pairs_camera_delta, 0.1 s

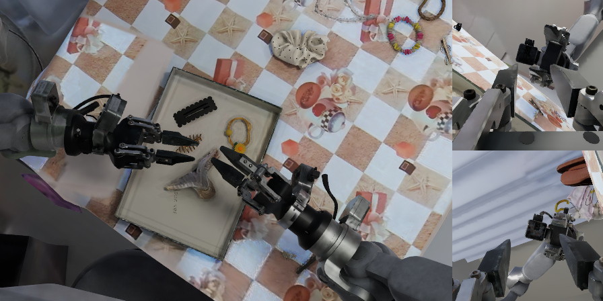R -7 11 955, -79 -61 0, -27 35 90, 51. L -58 0 972, 99 14 -6, -14 71 -69, 32. Camera 1107, 0 -19 -98

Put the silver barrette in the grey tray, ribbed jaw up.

R: position x=-3 y=-4 z=-2 rotation rx=-0.5 ry=-1.9 rz=+1.4 grip=+1 | L: position x=+5 y=-1 z=+0 rotation rx=+0.1 ry=+1.5 rz=-0.4 grip=-1
